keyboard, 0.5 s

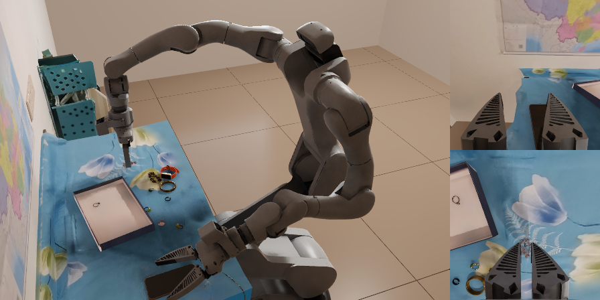R -386 1026 1415, 0 100 0, -24 0 97, 27. L -164 964 785, -87 38 -31, -33 0 94, 119. Base. Camera 1060, 0 56 83, 100 0 0

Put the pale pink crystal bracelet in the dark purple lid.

R> r31 s11 x6
